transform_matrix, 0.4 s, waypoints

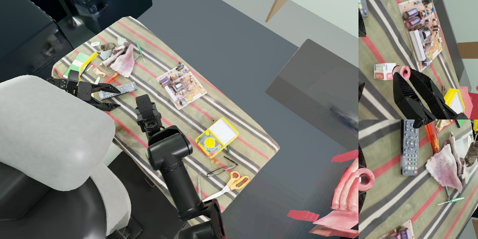R 356 169 65, 39 68 -62, 87 -50 0, 26. L 300 265 84, 62 -60 -50, -70 -71 -1, 55. Camera 151 -199 946, 27 23 -94, 65 -76 0
right matrix: 0.309 0.866 0.394 0.356 0.536 -0.501 0.680 0.169 0.785 0.001 -0.619 0.065; gripper: 0.026
left matrix: 0.346 -0.704 0.620 0.300 -0.361 -0.710 -0.604 0.265 0.866 -0.015 -0.500 0.084; gripper: 0.055

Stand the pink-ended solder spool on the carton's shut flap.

right matrix: 0.310 0.867 0.390 0.354 0.535 -0.499 0.682 0.170 0.786 -0.002 -0.619 0.058; gripper: 0.020
left matrix: 0.347 -0.703 0.620 0.300 -0.361 -0.711 -0.604 0.265 0.865 -0.015 -0.501 0.083; gripper: 0.056
